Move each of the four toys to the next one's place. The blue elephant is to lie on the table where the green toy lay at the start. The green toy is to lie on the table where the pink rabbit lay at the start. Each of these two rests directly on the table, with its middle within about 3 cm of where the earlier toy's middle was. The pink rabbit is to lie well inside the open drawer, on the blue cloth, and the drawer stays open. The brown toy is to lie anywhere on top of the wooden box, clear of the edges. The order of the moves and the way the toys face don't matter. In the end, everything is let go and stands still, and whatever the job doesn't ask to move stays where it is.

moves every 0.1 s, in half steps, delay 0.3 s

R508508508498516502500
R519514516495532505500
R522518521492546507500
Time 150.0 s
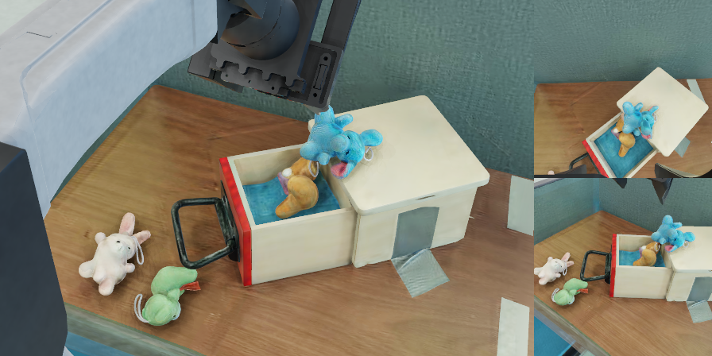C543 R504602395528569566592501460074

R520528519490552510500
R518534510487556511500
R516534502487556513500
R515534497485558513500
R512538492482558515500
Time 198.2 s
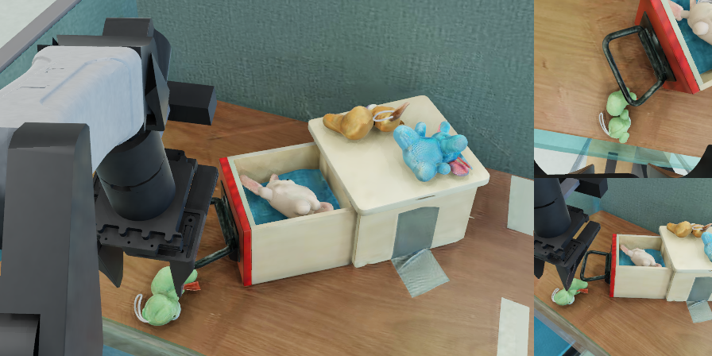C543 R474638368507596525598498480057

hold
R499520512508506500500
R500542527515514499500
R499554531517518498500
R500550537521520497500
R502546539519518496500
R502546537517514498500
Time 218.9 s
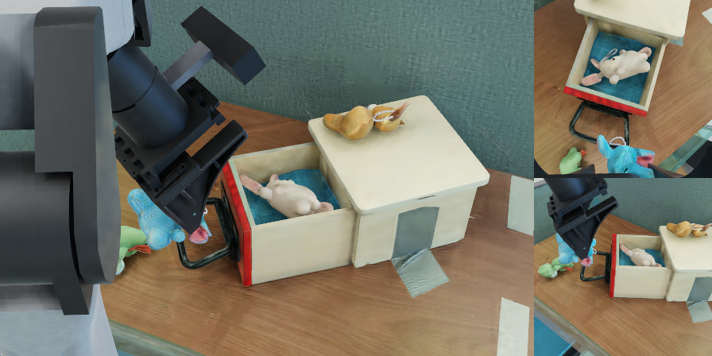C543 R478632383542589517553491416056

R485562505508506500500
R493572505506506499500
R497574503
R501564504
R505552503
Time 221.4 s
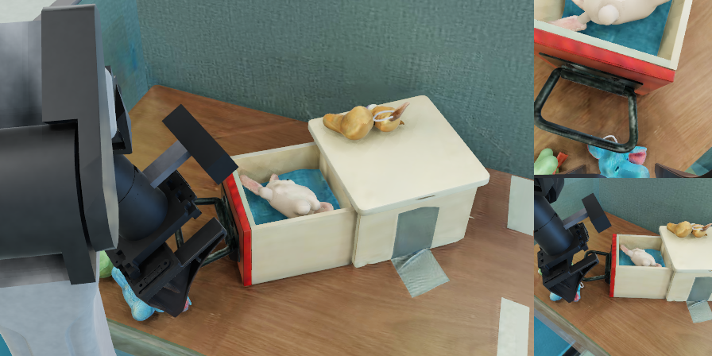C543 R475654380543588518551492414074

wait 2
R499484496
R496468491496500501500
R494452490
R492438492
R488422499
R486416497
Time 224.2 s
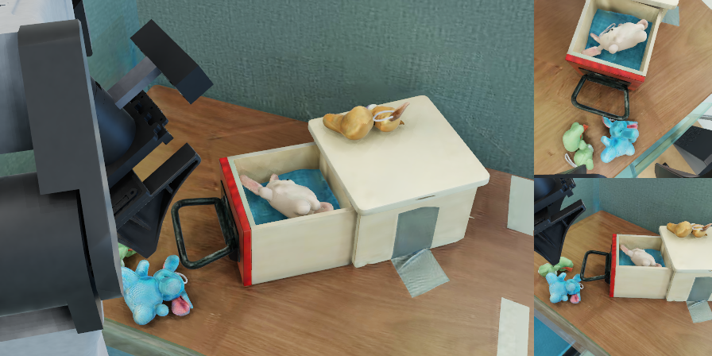C543 R470630378544588518551493414074

hold
hold
hold
hold
hold
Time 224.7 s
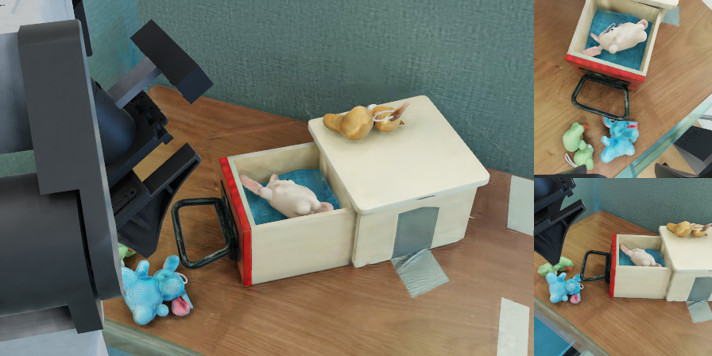C543 R470630378544588518551493414074

hold
hold
hold
hold
hold
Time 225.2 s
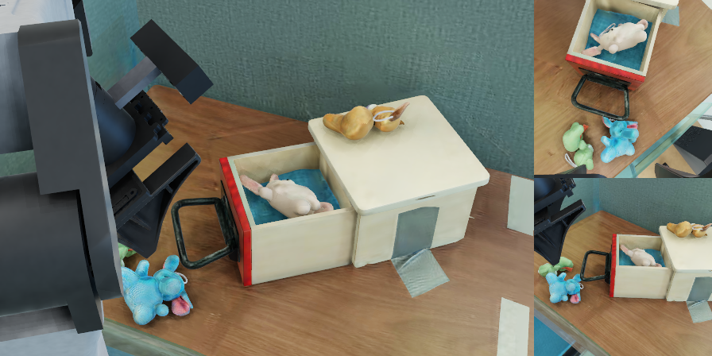C543 R470630378544588518551493414074

done
